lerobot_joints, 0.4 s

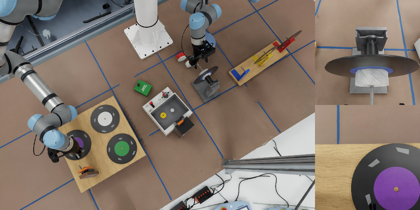R joints 78 -95 100 -78 131 112, 490 -708 152, 4 0 -100, -100 1 -3, 0. L joints -23 -120 -120 -81 -82 -75, 412 137 183, 41 1 -91, 2 -100 0, 76. Camera 787 -377 1445, -22 13 -97, 50 86 0
{"right_j1.pos": 77.8, "right_j2.pos": -94.7, "right_j3.pos": 100.0, "right_j4.pos": -77.9, "right_j5.pos": 131.3, "right_j6.pos": 111.7, "right_grip.pos": 0, "left_j1.pos": -22.9, "left_j2.pos": -120.2, "left_j3.pos": -119.8, "left_j4.pos": -80.8, "left_j5.pos": -82.4, "left_j6.pos": -75.5, "left_grip.pos": 86}

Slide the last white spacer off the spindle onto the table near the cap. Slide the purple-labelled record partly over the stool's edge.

{"right_j1.pos": 78.8, "right_j2.pos": -90.9, "right_j3.pos": 92.9, "right_j4.pos": -75.7, "right_j5.pos": 131.2, "right_j6.pos": 116.3, "right_grip.pos": 0, "left_j1.pos": -25.5, "left_j2.pos": -121.0, "left_j3.pos": -114.8, "left_j4.pos": -85.1, "left_j5.pos": -84.3, "left_j6.pos": -73.8, "left_grip.pos": 87}
